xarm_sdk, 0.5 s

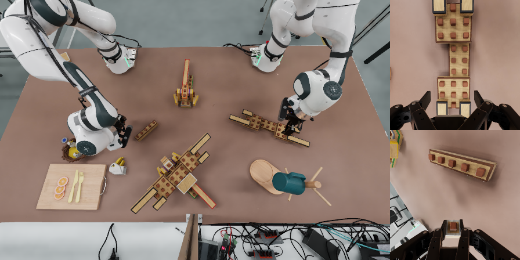R 466 -404 93, -64 -4 -77, 70 -43 -56, 31. L 501 521 92, 1 1 -100, -93 37 -1, 89. Camera 827 28 939, -34 -2 -94, 0 100 -2
right.set_servo_cartesian([465.7, -404.4, 93.4, -143.7, 17.8, 70.9])
right.set_gripper_position(297)
left.set_servo_cartesian([500.8, 520.7, 92.3, -179.6, 0.8, -111.6])
left.set_gripper_position(847)

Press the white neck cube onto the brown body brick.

right.set_servo_cartesian([496.9, -379.7, 98.4, -140.5, -5.3, 83.3])
right.set_gripper_position(0)
left.set_servo_cartesian([500.7, 520.7, 92.2, -179.6, 0.7, -111.5])
left.set_gripper_position(850)
